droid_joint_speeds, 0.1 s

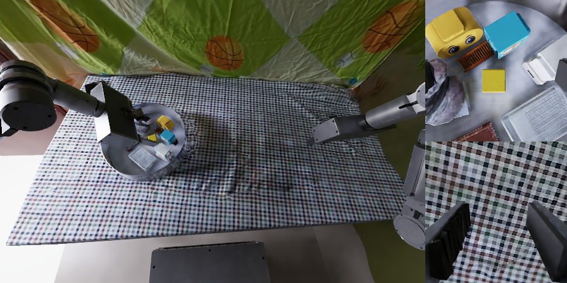R joints 130 -72 -90 -93 8 123 5, 511 -358 98, 21 2 -98, 11 -99 0, 44. L joints 40 65 -39 -83 -54 78 13, 566 206 85, 16 -47 -87, -94 -34 1, 96. Camera 265 51 580, 46 -9 -88, -6 -100 7

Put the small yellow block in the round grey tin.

[0.00, 0.00, 0.00, 0.00, 0.00, 0.00, 0.00, 0.56, -0.28, -0.12, -0.11, -0.35, -0.21, 0.44, -0.19, 0.00]
